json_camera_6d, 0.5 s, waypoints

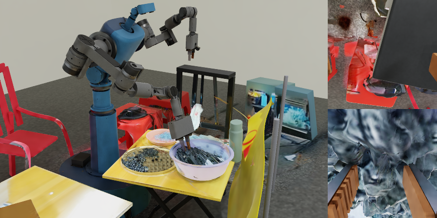R 113 195 1784, 24 97 10, 68 -24 69, 30. L 178 -336 2333, -2 94 34, -34 31 -89, 68. Camera 895, 0 -94 -34
{"right": {"position": [0.113, 0.195, 1.784], "rotation": [-0.690, 0.101, 0.716, 0.682, -0.239, 0.691], "gripper": 0.030}, "left": {"position": [0.178, -0.336, 2.333], "rotation": [0.941, 0.136, -0.310, -0.338, 0.311, -0.888], "gripper": 0.068}}

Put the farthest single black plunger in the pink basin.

{"right": {"position": [0.052, 0.126, 1.800], "rotation": [-0.687, 0.102, 0.719, 0.686, -0.235, 0.689], "gripper": 0.029}, "left": {"position": [0.178, -0.336, 2.333], "rotation": [0.941, 0.137, -0.310, -0.338, 0.311, -0.888], "gripper": 0.068}}
